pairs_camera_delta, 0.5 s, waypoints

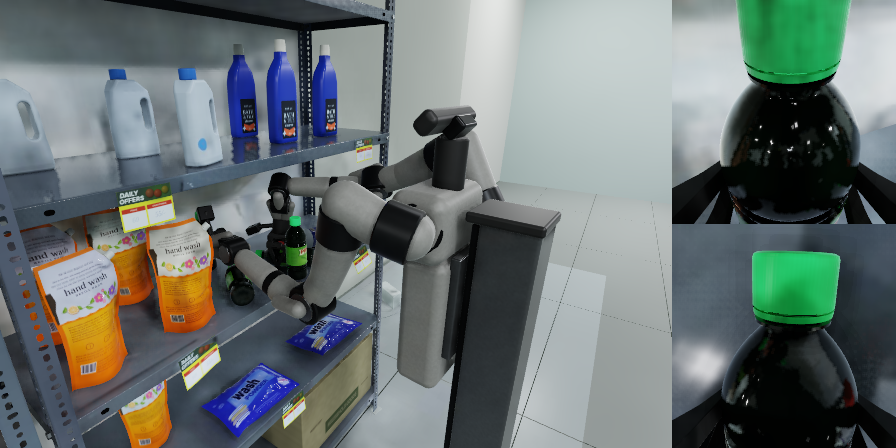R -180 111 1237, -9 96 28, 8 -27 96, 62. L -411 46 1190, -52 -11 84, 85 -18 50, 61. Base. Camera 552, 0 -94 -34

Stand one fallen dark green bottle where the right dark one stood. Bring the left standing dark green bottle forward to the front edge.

R: position x=-76 y=-89 z=-8 rotation rx=-3.1 ry=-5.9 rz=+32.0 grip=-40 | L: position x=+66 y=-48 z=-61 rotation rx=-1.3 ry=+4.2 rz=+0.6 grip=-40 | base forward=+0 left=+0 turn_left=+0.0
